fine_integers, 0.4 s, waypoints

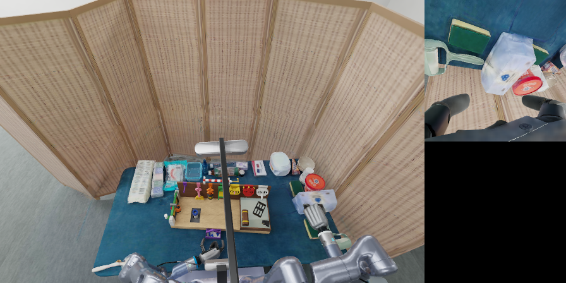R 310 -492 252, 41 -40 -82, 87 45 21, 64, tips -15 87 132, -23 144 135, -28 81 85, -45 82 78, -63 85 72. L 275 29 35, 87 -10 -48, -12 -99 -1, 95, tips 0 69 142, 10 156 147, 16 84 79, 34 90 74, 51 88 66. Camera -105 22 1252, 69 -2 -73, -5 -100 -2
31012,-49211,25187,13854,21292,-1645,6442,-1538,8704,13188,-2281,14416,13480,-2817,8149,8535,-4501,8227,7757,-6308,8511,7250,27495,2854,3475,26473,-1621,15758,9513,11,6938,14173,976,15551,14740,1620,8410,7918,3411,8951,7359,5144,8772,6638

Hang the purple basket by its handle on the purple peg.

31003,-49237,25189,13852,21293,-1664,6810,-1527,8761,13141,-2286,14356,13484,-2814,8150,8527,-4500,8227,7754,-6308,8511,7251,30007,2509,2106,26691,-1591,15532,10300,4,7003,14141,991,15480,14756,1619,8410,7917,3411,8951,7358,5144,8772,6637
